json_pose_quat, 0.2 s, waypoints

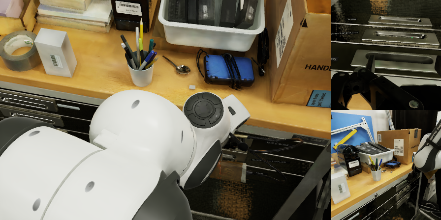R 499 -87 -47, 34 -4 -94, -15 98 -10, 87. Camera 10 -135 839, 51 19 -84, 35 -94 0
{"arm": {"position": [0.499, -0.087, -0.047], "rotation": [0.169, -0.083, 0.982, -0.036], "gripper": 0.087}}

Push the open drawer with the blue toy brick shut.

{"done": true}
